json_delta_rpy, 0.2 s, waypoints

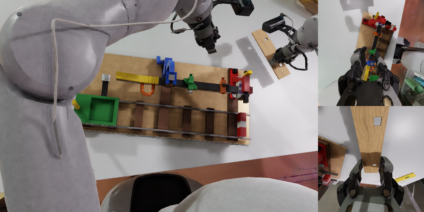R 519 -355 61, 2 -1 -100, 43 -90 2, 49. L 467 -37 255, -12 -50 -86, -96 -18 23, 22. Camera 155 195 868, 23 -14 -96, -3 -99 14

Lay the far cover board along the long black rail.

{"right": {"position": {"x": 0.2, "y": 3.7, "z": 25.9}, "rotation": {"roll": -3.4, "pitch": -5.2, "yaw": 4.2}, "grip": 0.05}, "left": {"position": {"x": 0.0, "y": 0.2, "z": -0.1}, "grip": 0.17}}
